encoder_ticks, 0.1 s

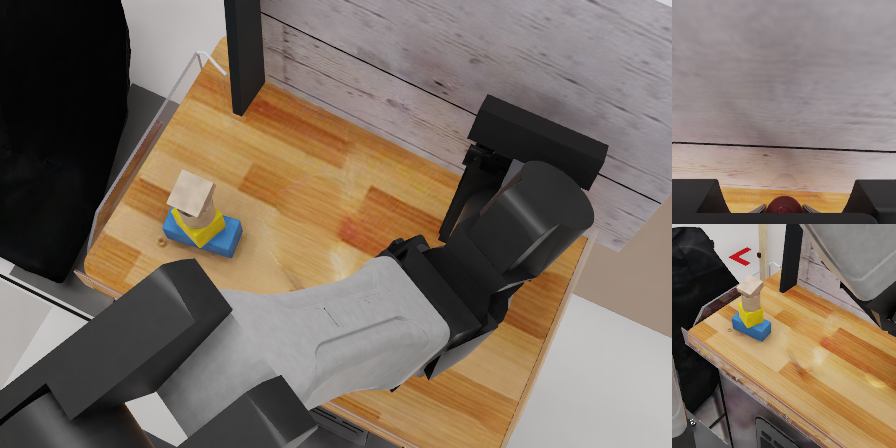R joints -27 95 42 16 -23 -15, 382 -129 51, 83 2 -56, 1 -100 -2, 28. Camera 56 -129 791, 31 16 -94, 44 -90 0
1746,3129,2522,2232,1789,1876,28

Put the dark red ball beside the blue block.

1743,3114,2526,2229,1793,1878,11
